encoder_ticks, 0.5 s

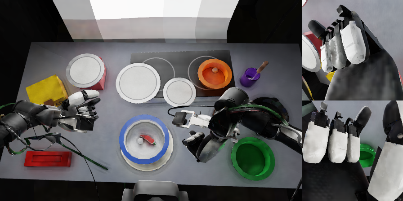R joints -10 -61 51 19 -90 133, 335 -114 139, 63 -5 -77, 78 4 63, 24, tips 44 97 66, 46 46 72, 26 75 5, 39 74 -10, 51 73 -28. L joints 34 -41 61 -20 39 -74, 440 212 144, 81 -56 -16, -13 9 -99, 24, tips 19 -97 76, 19 -46 77, 18 -73 13, 35 -73 3, 51 -72 -7. Camera 150 -8 870, 36 4 -93, 2 -100 -4
1933,1359,2625,2262,1021,3566,24,44,97,66,46,46,72,26,75,5,39,74,-10,51,73,-28,2435,1579,2737,1815,2495,1210,24,19,-97,76,19,-46,77,18,-73,13,35,-73,3,51,-72,-7

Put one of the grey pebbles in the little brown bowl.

1873,1461,2580,2071,1051,3340,30,44,97,66,46,47,72,26,75,5,39,74,-10,51,73,-28,2435,1579,2737,1815,2495,1210,28,19,-96,76,19,-47,77,18,-73,13,35,-73,3,51,-72,-7
